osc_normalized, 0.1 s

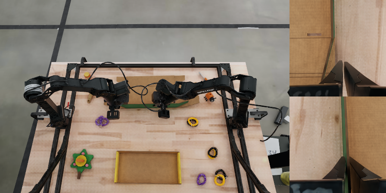R 97 -35 44, 0 59 -81, 100 2 1, 2. L 81 164 63, 0 -17 -99, -100 -2 0, 1. Camera -301 6 1047, 41 1 -91, 0 -100 -1

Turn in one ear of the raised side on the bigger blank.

[0.000, 0.000, 0.000, 0.000, 0.000, 0.000, 0.99, 0.004, -0.004, -0.009, 0.000, 0.000, 0.000, 0.97]
